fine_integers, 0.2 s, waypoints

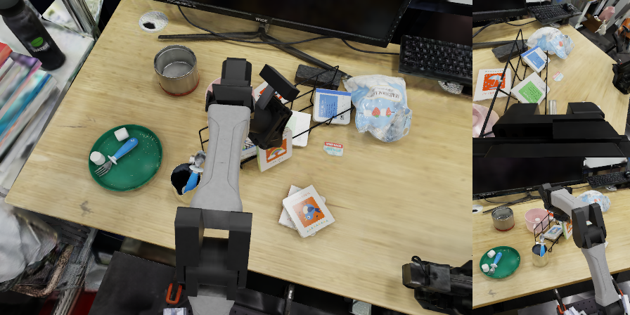R 502 -9 95, 37 -64 -68, -68 -68 26, 12. Camera 151 -7 753, 40 11 -91, 26 -97 0
50173,-908,9458,23407,-8220,8268,1245

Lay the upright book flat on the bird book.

49289,-1802,12556,23437,-8208,8247,800
